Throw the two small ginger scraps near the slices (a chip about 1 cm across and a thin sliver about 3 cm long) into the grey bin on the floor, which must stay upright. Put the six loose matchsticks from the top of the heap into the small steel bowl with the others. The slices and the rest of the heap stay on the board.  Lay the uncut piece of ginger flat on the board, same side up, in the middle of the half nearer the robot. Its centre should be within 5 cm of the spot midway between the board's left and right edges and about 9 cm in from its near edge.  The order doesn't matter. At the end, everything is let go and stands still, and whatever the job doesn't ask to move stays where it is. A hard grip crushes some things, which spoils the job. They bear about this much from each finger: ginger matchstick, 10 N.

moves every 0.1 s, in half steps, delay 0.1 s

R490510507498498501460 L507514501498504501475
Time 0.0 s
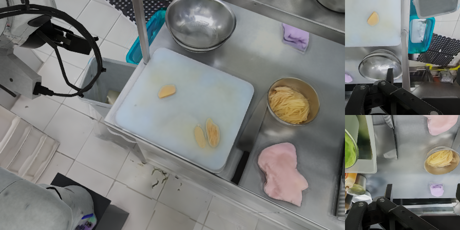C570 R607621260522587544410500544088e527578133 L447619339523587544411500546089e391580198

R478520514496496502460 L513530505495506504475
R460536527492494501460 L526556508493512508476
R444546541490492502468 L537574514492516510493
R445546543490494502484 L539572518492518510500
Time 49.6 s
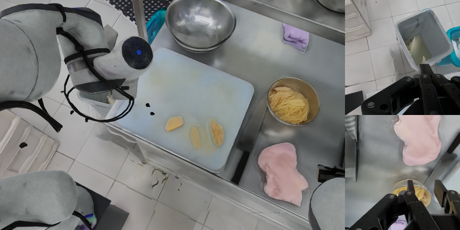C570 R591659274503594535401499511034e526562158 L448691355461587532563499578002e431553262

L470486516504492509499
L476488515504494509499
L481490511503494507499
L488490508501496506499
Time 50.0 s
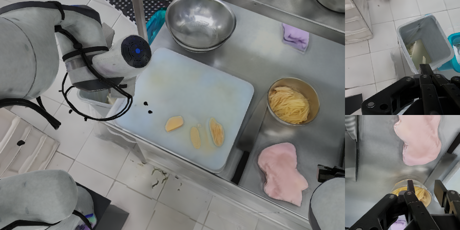C570 R591659274503594535401499511034e526562158 L445690357459585532561499579002e431553262

L490492507501496506499
L490492507501498506499
L489492505501498506499
L494492505
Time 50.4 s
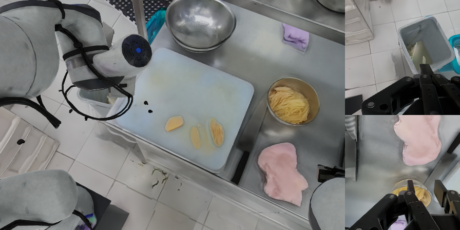C570 R591659274503594535401499511034e526562158 L445690357458585532560499580002e431553262

L495494504
L496496502
hold
hold
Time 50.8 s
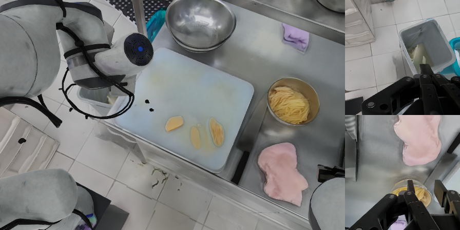C570 R591659274503594535401499511034e526562158 L444689358456584532560500580002e431553263

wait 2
L490500516504504505499
L480502533509508509499
L467504557514512516499
L462510572515514519499
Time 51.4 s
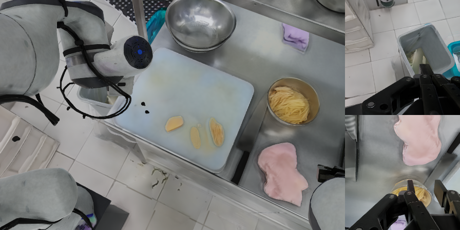C570 R591659274503594535401499511034e526562158 L442688359455582535561500579002e431553263

L471512566512512517499
L472516570511512515499
L470516575514514516499
L469514571516514515499
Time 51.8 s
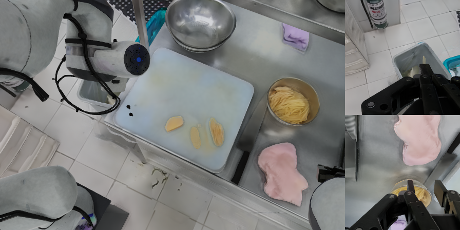C570 R592659274503594535401499511034e526562158 L435688371449571548568500573002e428554273

L465516573516514517499
L460516576517516519499
L463516569516514517499
L462518570516514515499
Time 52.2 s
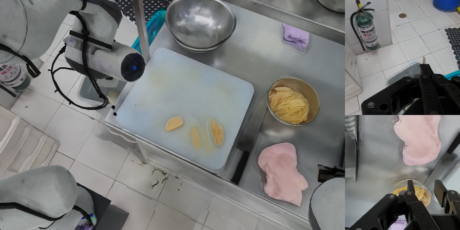C570 R592659274503594535401499511034e526562158 L429688383446560560574500567002e424557282

L461518575518516516499
L463516568516514515499
L461518568518514516499
L463518569518516516499
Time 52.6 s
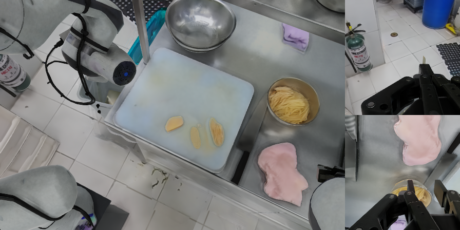C570 R592659274503594535401499511034e526562158 L423688394447547570580499561002e420561291

L466518566518516516499
L469520558515514513499
L475518547514510511499
L481514540511508510499
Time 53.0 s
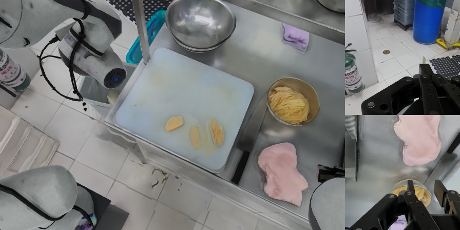C570 R592659274503594535401499511034e526562158 L417689404449536578584499554002e416565298

L487512530509508509499
L491510524505506506499
L493510514504504505499
L493508510502504505499
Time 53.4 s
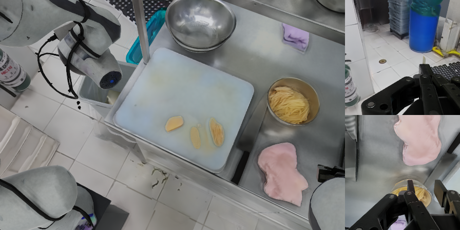C570 R592659274503594535401499511034e526562158 L414690410451529583586499551002e414569303

L493508510502504505499
L493508510502504505499
L492510510504504505499
L493510508502504505499
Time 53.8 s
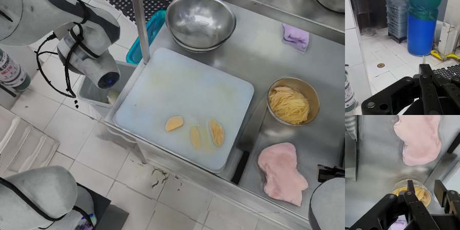C570 R592659274503594535401499511034e526562158 L413690413452526584587499549002e413570305

L495512502
L497510499
L498508496499502503533
L500506496499502503533
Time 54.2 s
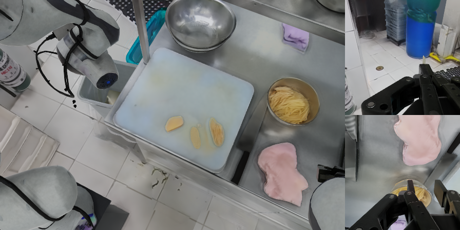C570 R592659274503594535401499511034e526562158 L412690414453524585587499548002e413571306

L499508494499502503532
L499508492497500503518
L499508494496500502505
L499504494
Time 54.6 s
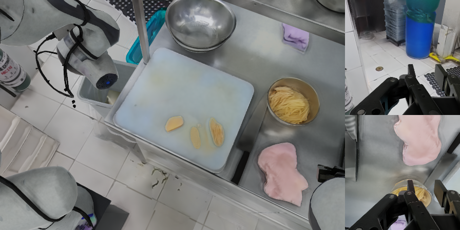C570 R592659274503594535401499511034e526562158 L412690414454524585588500548034e413571306

L499502494
L498502495
L498502495
L498502495
